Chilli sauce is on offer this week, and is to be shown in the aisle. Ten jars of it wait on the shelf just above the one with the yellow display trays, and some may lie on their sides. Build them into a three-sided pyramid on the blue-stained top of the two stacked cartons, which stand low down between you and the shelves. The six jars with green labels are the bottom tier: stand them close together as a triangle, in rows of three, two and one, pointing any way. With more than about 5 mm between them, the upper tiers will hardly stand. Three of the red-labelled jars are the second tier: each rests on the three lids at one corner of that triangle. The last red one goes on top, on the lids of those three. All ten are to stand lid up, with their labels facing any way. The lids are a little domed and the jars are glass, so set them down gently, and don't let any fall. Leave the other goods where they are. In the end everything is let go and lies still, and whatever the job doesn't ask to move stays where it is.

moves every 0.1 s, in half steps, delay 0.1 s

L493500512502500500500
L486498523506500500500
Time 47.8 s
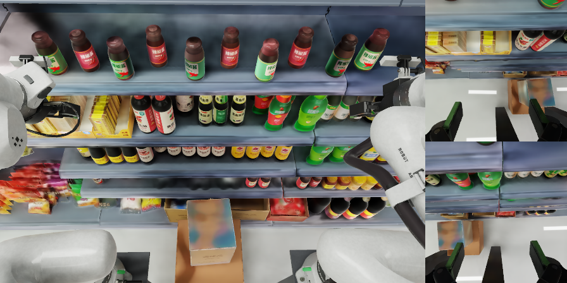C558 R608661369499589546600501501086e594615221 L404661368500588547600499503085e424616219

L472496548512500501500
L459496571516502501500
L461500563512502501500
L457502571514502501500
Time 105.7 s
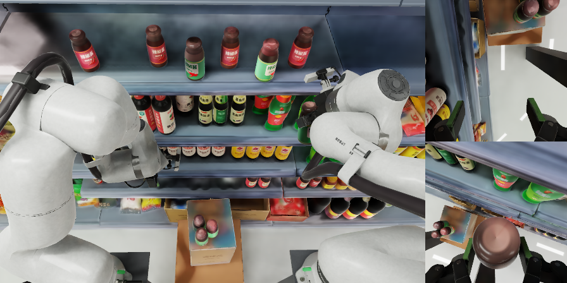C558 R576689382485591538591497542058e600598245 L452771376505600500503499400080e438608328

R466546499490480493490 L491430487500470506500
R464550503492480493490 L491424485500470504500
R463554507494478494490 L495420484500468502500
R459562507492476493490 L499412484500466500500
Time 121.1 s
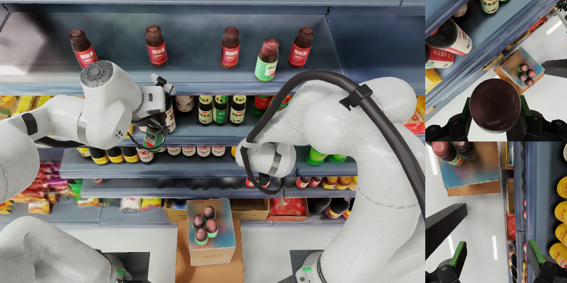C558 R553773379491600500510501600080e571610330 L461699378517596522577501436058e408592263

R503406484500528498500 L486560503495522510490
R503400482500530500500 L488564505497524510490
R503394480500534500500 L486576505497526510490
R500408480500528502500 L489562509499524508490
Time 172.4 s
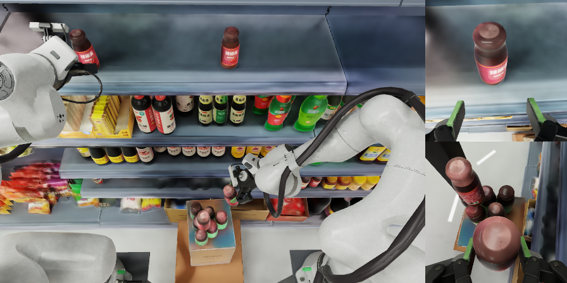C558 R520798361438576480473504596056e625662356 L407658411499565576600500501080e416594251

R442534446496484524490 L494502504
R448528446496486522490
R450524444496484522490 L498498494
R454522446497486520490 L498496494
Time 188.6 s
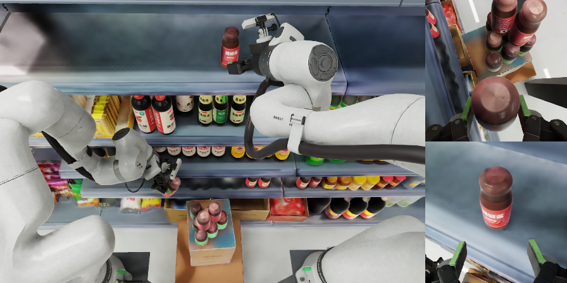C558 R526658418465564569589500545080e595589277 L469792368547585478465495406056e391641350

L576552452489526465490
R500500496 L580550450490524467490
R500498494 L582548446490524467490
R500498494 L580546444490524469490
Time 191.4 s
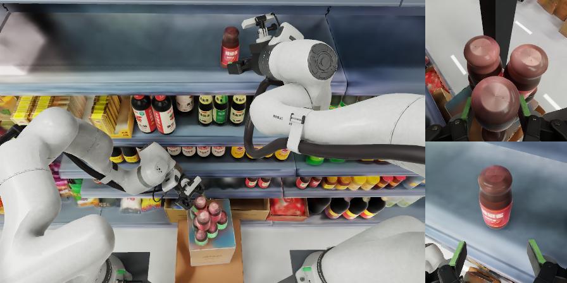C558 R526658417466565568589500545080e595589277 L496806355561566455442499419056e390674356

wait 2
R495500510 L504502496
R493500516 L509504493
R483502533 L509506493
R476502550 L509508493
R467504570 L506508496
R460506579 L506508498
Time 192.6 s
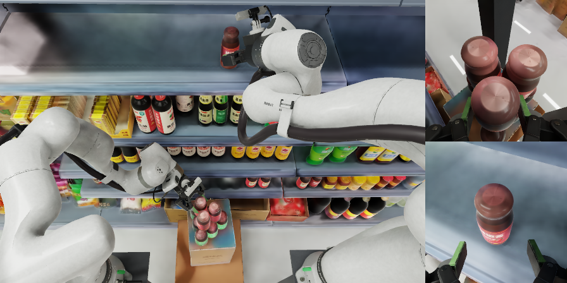C558 R521659427466565568589500545080e590589287 L496807354560566455441498419056e390674356

R472502548 L508510501
R475502544 L508510501
R479502535 L508508503e512502505
R479502535 L508510503e512502505
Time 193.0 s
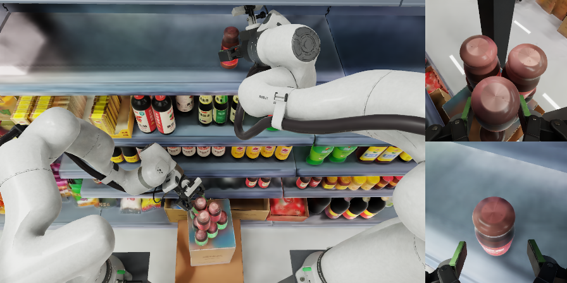C558 R520659430466565568589500545080e589590290 L496807354560566454441498420056e391674356

R479502535 L508510503
R479502535 L506510502
R480502531 L506506502
R482502527 L504504502
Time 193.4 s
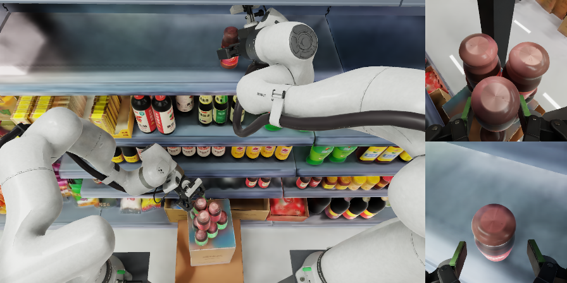C558 R519659432466565568589500545080e588590292 L496808354560566454441498420056e392675356

R484502523 L504504502
R487502519 L504504502
R487502519 L504504502
R489502515 L504504500
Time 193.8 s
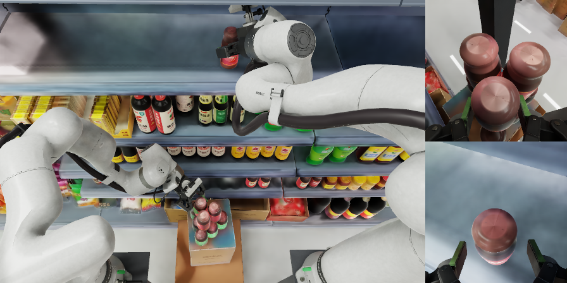C558 R518659434466564568589500545080e587590293 L496808355560566455441499419056e392675356

R491502511 L504504500
R495502508 L504504500
L502504500
L502504500
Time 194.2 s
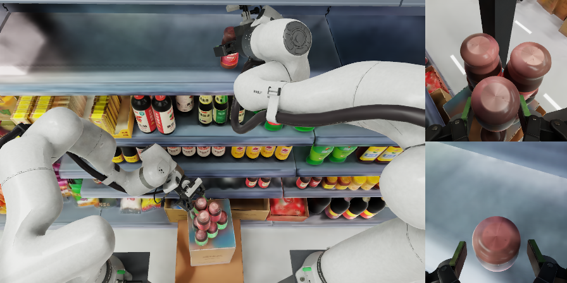C558 R517660435466565568589500545080e587591295 L496808355561566455441499419056e392675356

R502498496
R502498496
R502498496
R502498496
R502498496
R502498496
R502498496
R502498496
R502498496500500500460 L500502502500498500524
R502498496500500500460 L500502502500498500524
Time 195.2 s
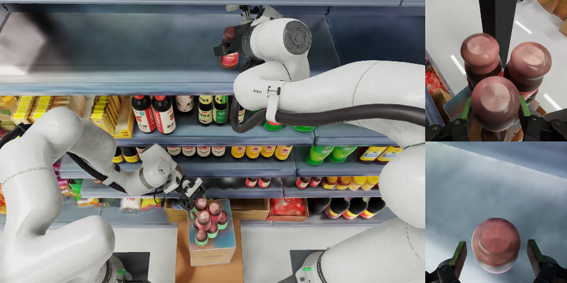C558 R516659436466564568589500545077e587591295 L497808354561566455441499419056e392675356

R502500496500500500463 L500502500500498500524
R502502496500500500472 L498500498500500500516
R502504496500500500482 L496498500500502500508
R502504496500500500484 L496496502
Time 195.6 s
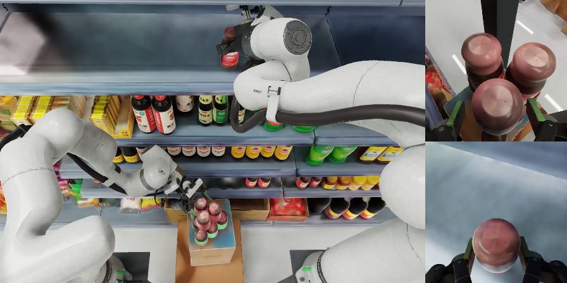C558 R516659436466564568589500545057e587591295 L497809354561566456443499418080e392676356

R502504496500500500484 L496496502
R502504496500500500484 L496496500
R500504496 L496496498
R500504498 L496496498
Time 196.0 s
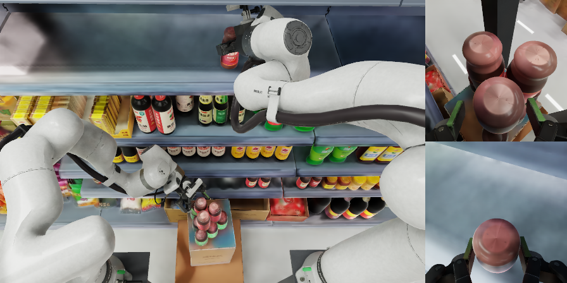C558 R517659435466564568589500545057e587591295 L497809355561566456443500418080e392676356

L496496498
L496496498
R500490500 L486490505
R500478500 L475486512
R500474500 L449476516500498500500
R500472500 L427466517500494500500
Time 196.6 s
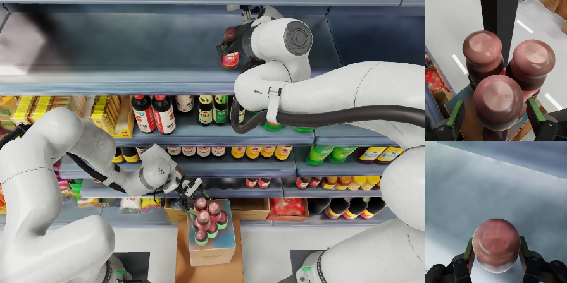C558 R517659435466564569589500545057e587591295 L495809356561566456442500418080e390674356

R500472500 L429466509500494498500
R498474500 L420458496500492498500
R498476502 L417454488498490498500
R498478502 L411448483498490500500
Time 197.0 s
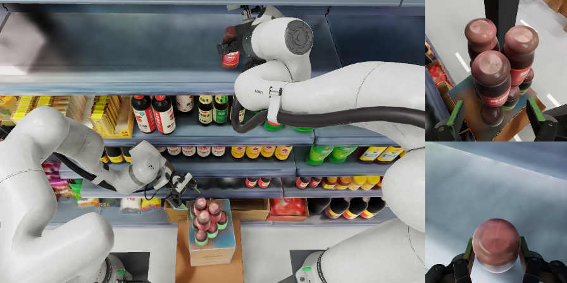C558 R517658435466564569589500545057e587590294 L485805360563566460446500416080e382670352

R498480502 L429456485500492500500
R498480502 L427452484500492500500
R498480504 L425450484500492500500
R498484506 L417446486500490500500
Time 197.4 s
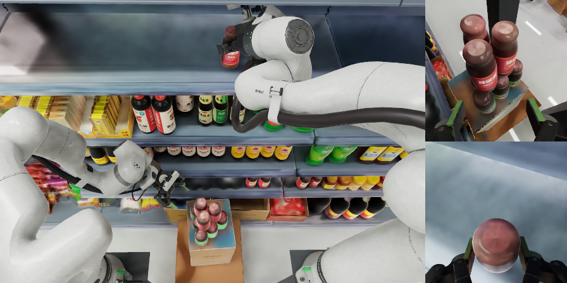C558 R517657434466564568589499545057e587590293 L474800359566566463451501413080e373664346

R496490506 L433452487498492500500
R500496498 L429450487498492500500
R505500490 L429446487500492500500
R509502481 L425442490500490500500
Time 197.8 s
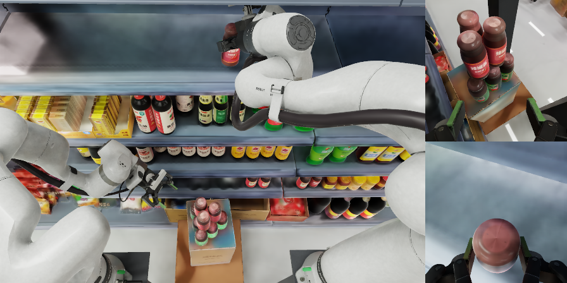C558 R517655434466564569589499545057e588590292 L462795359567566466455500411080e366657340

R509502481 L441448490500492498500
R524504454 L438446491500490498500
R535506430 L436446491500490498500
R538506425 L446450492500490498500
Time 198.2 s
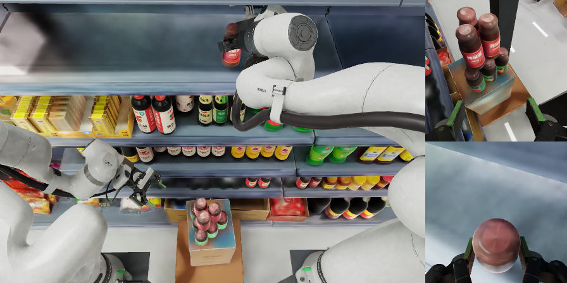C558 R519654432466564569589500545057e589590289 L452790359568566469459500409080e360651332

R543504409 L458456493500492498500
R546502401 L470462494500494498500
R550504393 L480466495
R545504409 L490472497
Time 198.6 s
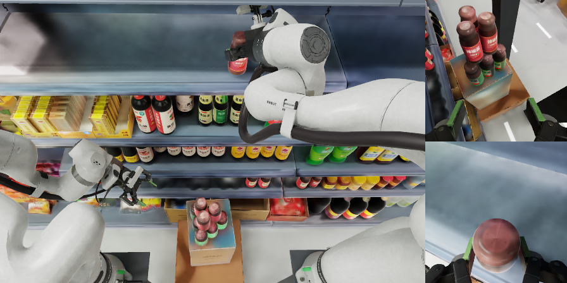C558 R524654421466564569590500544057e593589279 L445786358569567472462500407080e357647327

R547506407 L496476498
R547506405 L500480498
R550506399 L504482498
R541506413 L504484498
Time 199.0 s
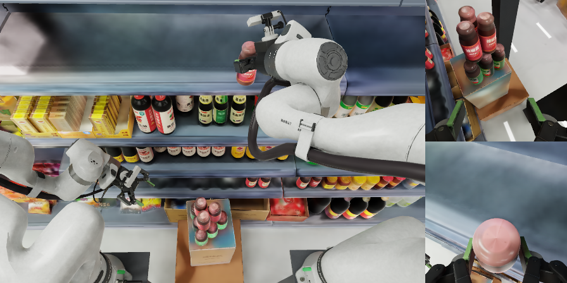C558 R530654410467565569590500544057e599591267 L444785358569567472462500407080e357645326

R541516411498496498490 L504484498
R541530409494494494490 L502486498
R541542405493492491490 L500490498
R532532426494494494490 L498494498
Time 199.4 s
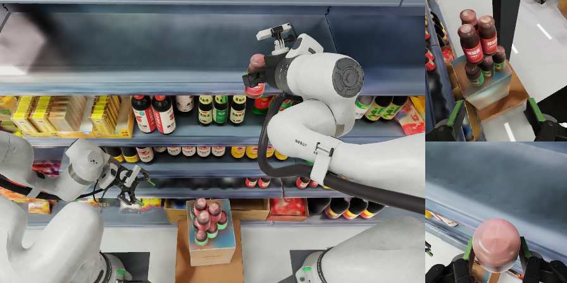C558 R535656398468567566589498545057e604594256 L444783358570566472463500407080e357644325

R520550445491490489490 L500498500
R509570461487488485490
R502592470483486481490
R499580482487488483490
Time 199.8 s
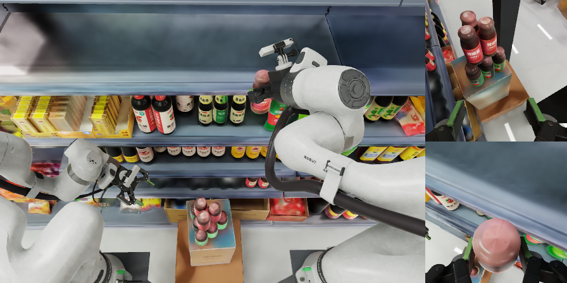C558 R538664391470574561587496548057e606596251 L444783358570566472463500407080e357644324

R495584488485486483490
R493590489485484481490
R491600489484482479490
R490586493485484481490
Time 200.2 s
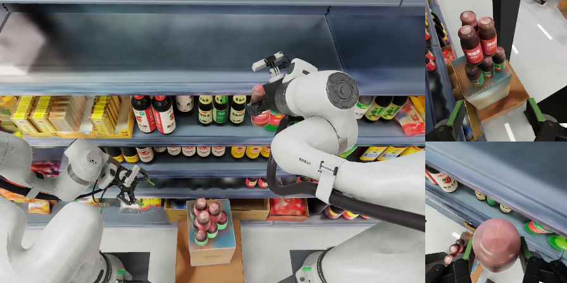C558 R537677388474582552584492554057e605594256 L444783358570566472463500407080e357644324

R488590493485484481490
R488592493485482483490
R484598493485480481490
R486584495487482485490
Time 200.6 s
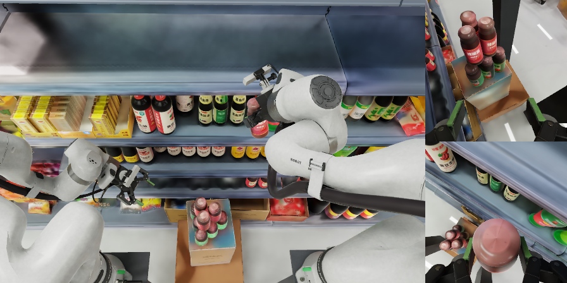C558 R537688385477587544580490560057e602592262 L444783358570566472463500407080e357644324

R484588497487480485490
R484590497487480487490
R480596497487478485490
R482580503489482489490
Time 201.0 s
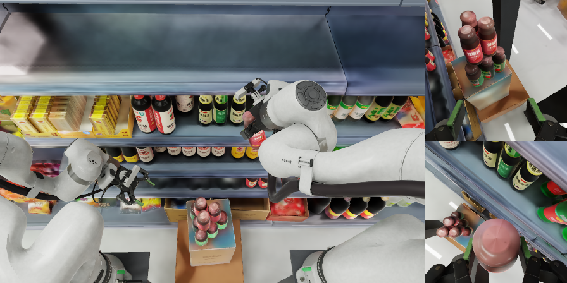C558 R536700382480591535574490567057e599590270 L444783358570566472463500407080e357644324

R480584502491480489490
R478588504491478489490
R476596500491476489490
R476584504494480494490
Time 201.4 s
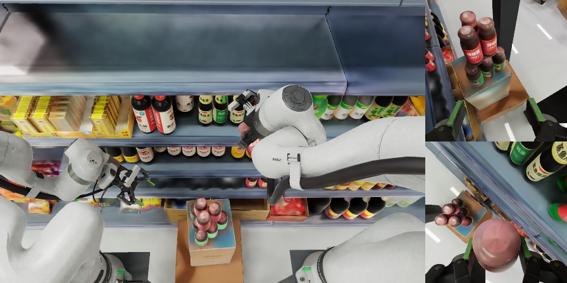C558 R534712380483595527567491574057e595589279 L444783358570566472462500407080e357644325

R474588504496480496490
R472592504496478496490
R470598502494476496490
R474584504496480496490
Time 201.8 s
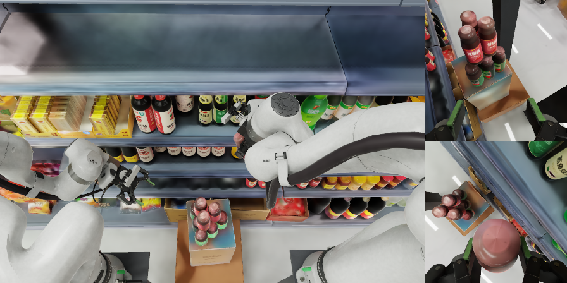C558 R531724378485597521559492581057e589590289 L444783358570566472463500407080e357644325

R471588506496480498490
R469592506498478498490
R468600504498476498490
R472588504500480498490
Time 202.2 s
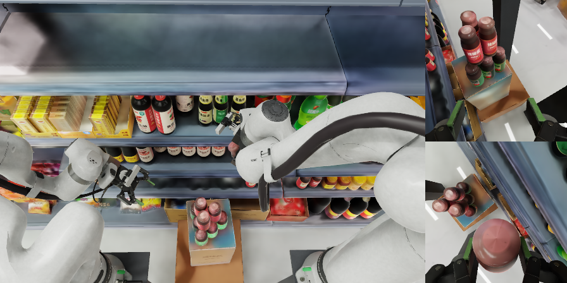C558 R528737376485598515549494587057e581593300 L444783358570566472463500407080e357644325

R468590502502478502490
R462594501504474504490
R462600501504470506490
R473586506504476504490
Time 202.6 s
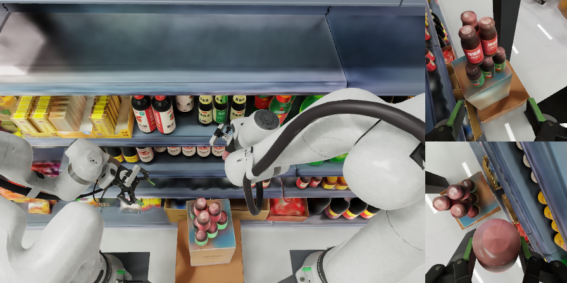C558 R523746374482598512539496592057e575597309 L445783358570566472463500407080e357644325

R470586504505472512490
R464586501506466521490
R468568502506472521490
R468558496506474529490
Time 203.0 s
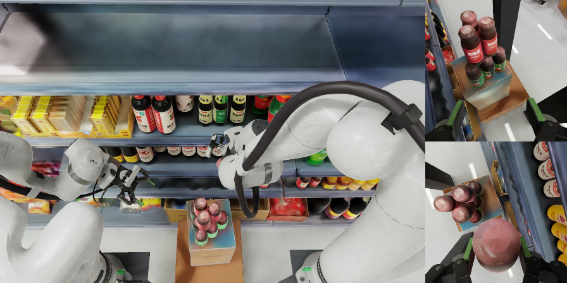C558 R518757372475596509524497597057e577604323 L444783358570566472463500407080e357644325

R463546489505472535490
R456534475503466542490
R457526465500466548490
R454522450498466552490
